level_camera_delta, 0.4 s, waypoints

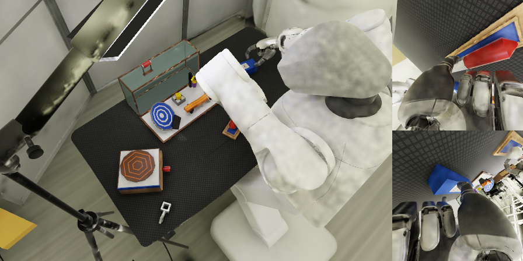R 286 980 1001, -46 84 -27, 48 -2 -88, 50, tips -46 -68 202, -42 -125 201, -18 -77 99, 1 -78 93, 19 -85 82. L 203 994 695, 32 95 3, -84 27 48, 31, tips -47 78 197, -47 119 198, -21 74 101, -1 77 95, 18 83 84. Camera 1043, 0 86 52, 100 0 0

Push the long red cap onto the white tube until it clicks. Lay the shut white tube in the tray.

R500500500500500500503t500500500i500500500 L501503499500500500469t500500500i500500500
